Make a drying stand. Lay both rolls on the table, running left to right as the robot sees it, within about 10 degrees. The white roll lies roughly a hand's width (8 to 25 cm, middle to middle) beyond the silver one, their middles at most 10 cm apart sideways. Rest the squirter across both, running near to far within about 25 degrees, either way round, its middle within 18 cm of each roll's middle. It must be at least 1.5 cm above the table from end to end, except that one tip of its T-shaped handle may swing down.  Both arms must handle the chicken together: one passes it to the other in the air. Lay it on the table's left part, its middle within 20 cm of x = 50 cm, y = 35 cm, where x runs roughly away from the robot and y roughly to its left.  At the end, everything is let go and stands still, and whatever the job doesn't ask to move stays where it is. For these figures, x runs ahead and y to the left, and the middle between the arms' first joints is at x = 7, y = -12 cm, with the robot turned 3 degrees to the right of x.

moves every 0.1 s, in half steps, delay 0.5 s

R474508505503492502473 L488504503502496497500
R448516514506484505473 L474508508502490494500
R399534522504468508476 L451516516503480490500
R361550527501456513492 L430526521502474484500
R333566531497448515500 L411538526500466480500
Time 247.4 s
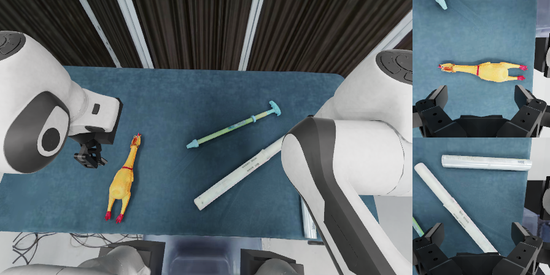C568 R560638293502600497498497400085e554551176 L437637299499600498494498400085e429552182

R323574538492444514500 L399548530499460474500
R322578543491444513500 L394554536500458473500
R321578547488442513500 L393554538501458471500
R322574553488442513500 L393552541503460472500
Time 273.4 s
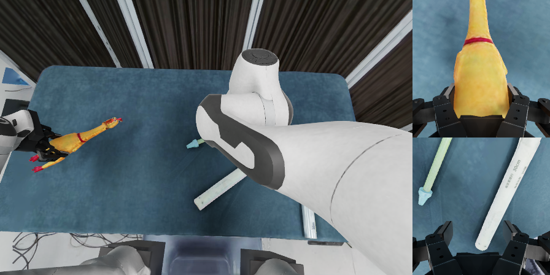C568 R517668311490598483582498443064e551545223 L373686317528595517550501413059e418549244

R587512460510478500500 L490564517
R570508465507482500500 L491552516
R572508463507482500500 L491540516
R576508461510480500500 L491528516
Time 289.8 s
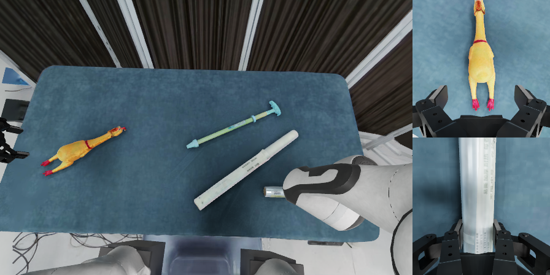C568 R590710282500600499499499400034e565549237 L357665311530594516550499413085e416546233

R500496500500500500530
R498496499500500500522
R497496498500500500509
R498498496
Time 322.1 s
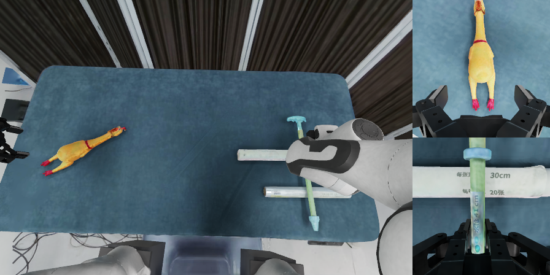C568 R589701303500600500600500499016e562549238 L357665311530594516550499413085e416546233

R500500500498500499519
R500500500498500499506
hold
hold
hold
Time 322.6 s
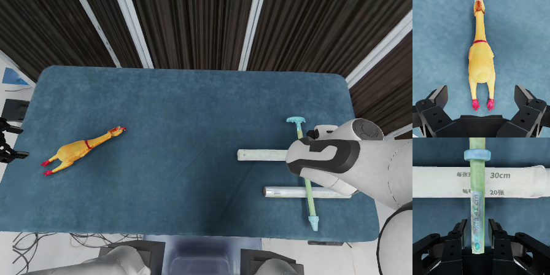C568 R589701303500600500600500499034e562549238 L357665311530594516550499413085e416546233

hold
hold
hold
hold
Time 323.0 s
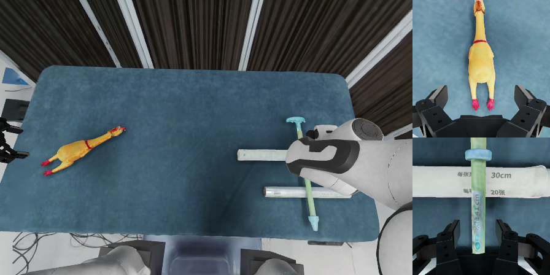C568 R589701303500600500600500500046e562549238 L357665311530594516550499413085e416546233

R502480501
R502460501
R500420503
R499388504
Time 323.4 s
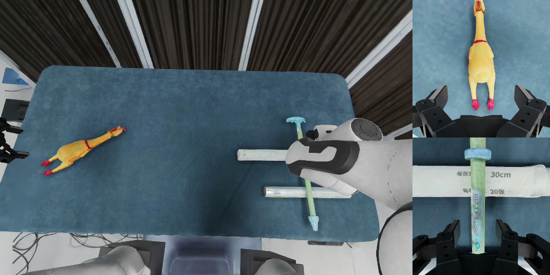C568 R589701303500600500600500499046e562549238 L357665311530594516550499413085e416546233

R498358503
R496340502
R496338499506500502500
R497346498
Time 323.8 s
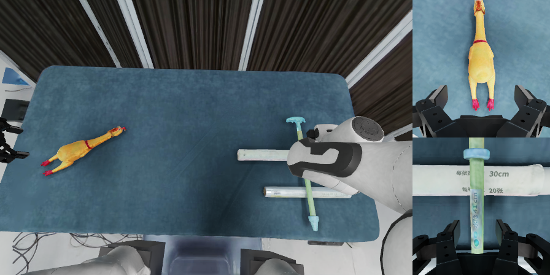C568 R590699302501600498600499499046e563548234 L357665311530594516550499413085e416546233

R500376497
R500404497
R500448500
R500480503
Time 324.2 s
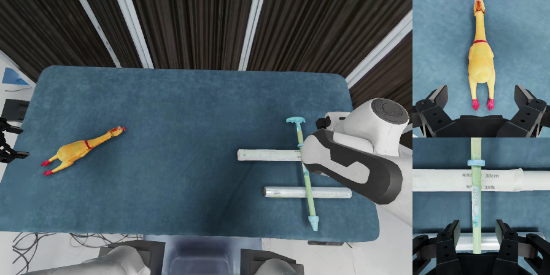C568 R590680303501600498600499499046e563544217 L357665311530594516550499413085e416546233

R499500504
R499508504
R499508504
R501508506
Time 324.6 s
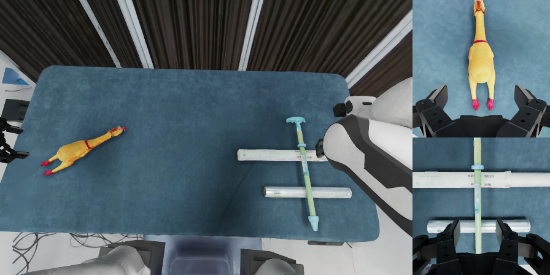C568 R589660302499600500600501499046e563545198 L357665311530594516550499413085e416546233

R502510504
R502510504
R502508504
R501504506
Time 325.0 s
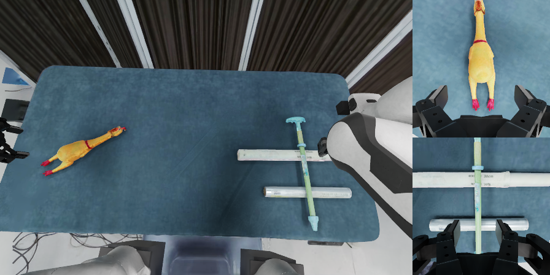C568 R589658302500600501600500499046e563545196 L357665311530594516550499413085e416546233

R501500508
R500496507
R500496507
R499496504
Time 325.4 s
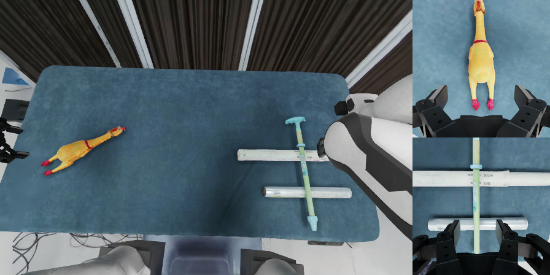C568 R589658302501600499600499499046e562545197 L357665311530594516550499413085e416546233

hold
hold
hold
hold
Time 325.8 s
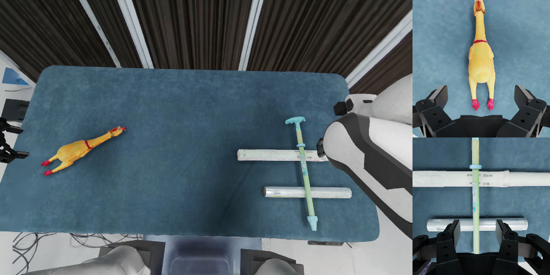C568 R590659302501600500600499499046e562545198 L357665311530594516550499413085e416546233

hold
hold
hold
hold
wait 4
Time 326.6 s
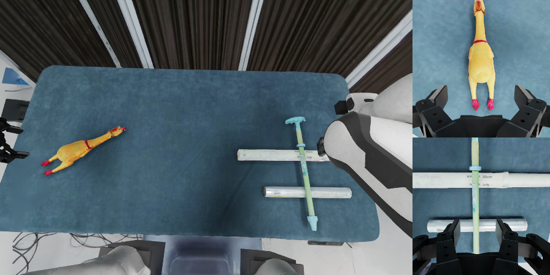C568 R590659303501600500600499499046e562545198 L357665311530594516550499413085e416546233

hold
hold
hold
hold
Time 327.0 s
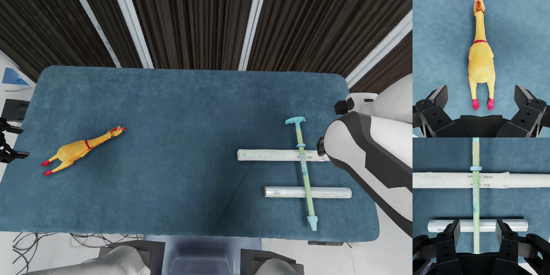C568 R589659303501600500600499499046e562545198 L357665311530594516550499413085e416546233

done
